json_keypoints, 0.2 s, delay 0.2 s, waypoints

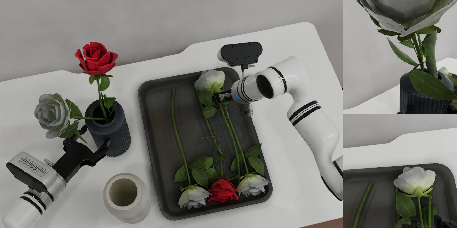R 485 -199 82, 33 12 -94, -1 -99 -13, 32. L 430 150 157, 68 -65 -34, -69 -72 0, 60. Camera 97 39 1039, 37 -9 -93, -23 -97 0
{"right": {"points": [445.4, -213.3, 194.7, 485.6, -173.4, 85.7, 485.1, -224.9, 79.1]}, "left": {"points": [348.4, 228.5, 197.6, 401.8, 121.4, 156.6, 457.3, 179.0, 156.6]}}

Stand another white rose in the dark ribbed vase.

{"right": {"points": [448.7, -213.5, 194.4, 488.3, -174.2, 85.2, 487.4, -224.6, 78.5]}, "left": {"points": [348.1, 229.4, 197.4, 401.2, 122.1, 156.5, 456.9, 179.5, 156.6]}}
